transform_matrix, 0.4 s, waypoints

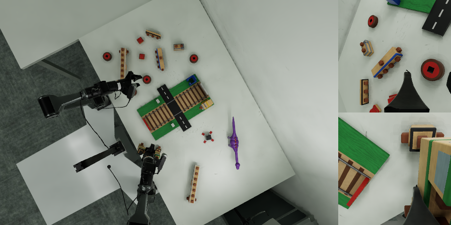R 110 -106 84, 2 24 -97, -75 -64 -18, 31. L 255 275 135, 76 -7 -65, -60 -44 -66, 47. Camera 294 -5 1331, 2 4 -100, 88 -47 0
right matrix: 0.664 -0.747 0.024 0.110 -0.729 -0.641 0.238 -0.106 -0.163 -0.176 -0.971 0.084; gripper: 0.031
left matrix: 0.240 -0.604 0.760 0.255 -0.895 -0.441 -0.067 0.275 0.375 -0.664 -0.646 0.135; gripper: 0.047

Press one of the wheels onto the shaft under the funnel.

right matrix: 0.663 -0.749 0.022 0.123 -0.731 -0.640 0.237 -0.108 -0.163 -0.173 -0.971 0.072; gripper: 0.000
left matrix: 0.239 -0.603 0.761 0.255 -0.896 -0.439 -0.066 0.275 0.374 -0.666 -0.645 0.135
